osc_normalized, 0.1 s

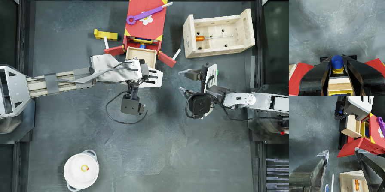R 96 -121 171, 30 76 -57, 85 5 52, 43. L 120 10 120, 5 -1 -100, 14 99 -1, 17. Camera 3 4 952, 7 -2 -100, 0 -100 2

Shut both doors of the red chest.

[0.013, -0.011, 0.007, 0.029, 0.056, -0.073, -0.46, 0.000, 0.000, 0.000, 0.000, 0.000, 0.000, 1.00]
